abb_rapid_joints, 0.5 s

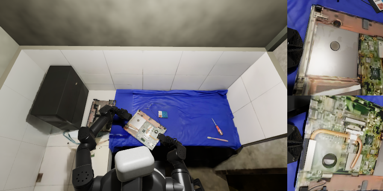R joints 17 -27 13 -126 39 46 62, 330 -198 24, 32 32 -89, 88 -45 15, 0. L joints -56 25 -72 -49 -9 -16 -55, 533 87 21, 4 -47 -88, -86 43 -27, 0. Camera 80 -48 1343, 47 1 -88, 2 -100 0
T_ROB_R: MoveAbsJ [17.3,-27.3,13.4,-126.0,39.4,46.1,61.8], vmax, fine, tool0;
T_ROB_R: g_MoveTo 0.0;
T_ROB_L: MoveAbsJ [-55.9,25.5,-71.9,-48.7,-8.8,-15.6,-55.1], vmax, fine, tool0;
T_ROB_L: g_MoveTo 0.0;

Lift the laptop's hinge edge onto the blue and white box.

T_ROB_R: MoveAbsJ [16.1,-28.2,13.4,-129.6,39.5,46.8,64.7], vmax, fine, tool0;
T_ROB_L: MoveAbsJ [-55.2,27.3,-70.5,-57.3,-6.3,-12.4,-57.1], vmax, fine, tool0;
